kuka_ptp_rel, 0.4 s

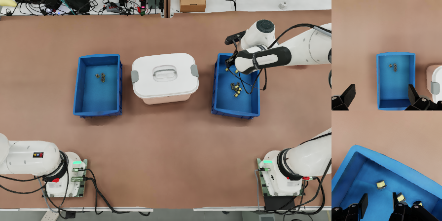R joints 12 15 7 -133 -4 158 1, 534 -347 87, 15 4 -99, 37 -93 2, 46. L joints 0 0 -6 -90 -1 93 -8, 569 474 472, 4 -4 -100, 4 -100 4, 90. Camera -87 23 1040, 35 0 -94, 0 -100 -1

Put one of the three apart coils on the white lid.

R: PTP_REL {A1 0.82, A2 7.02, A3 -0.92, A4 2.87, A5 -2.00, A6 4.09, A7 0.61}
